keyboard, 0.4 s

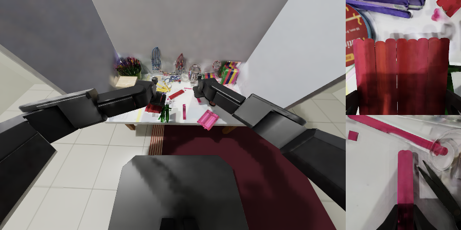R 171 502 450, -6 92 38, 98 -1 19, 15. L -103 453 349, 5 96 28, 98 0 -18, 92. Base. Camera 528, 0 86 51, 100 0 0

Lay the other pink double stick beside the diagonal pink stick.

R> a16 r19 s39 i1 e5 j1 x5 L> x5
